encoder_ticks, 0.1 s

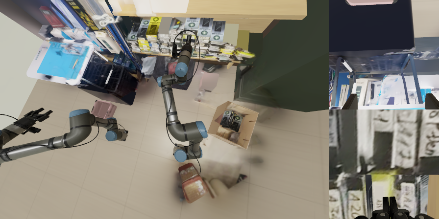R joints -67 -122 -54 -13 66 -87, 895 -264 624, 99 0 -12, 12 0 99, 4. L joints 31 -81 -68 -160 44 -40, 155 755 577, 83 1 -56, 1 100 3, 87. Camera 244 -306 1184, 17 17 -97, 23 -97 -13
1286,664,1433,1899,2794,1060,4,2401,1121,1271,231,2552,1598,87

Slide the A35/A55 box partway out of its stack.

1287,666,1425,1905,2793,1061,4,2401,1121,1271,231,2552,1598,87
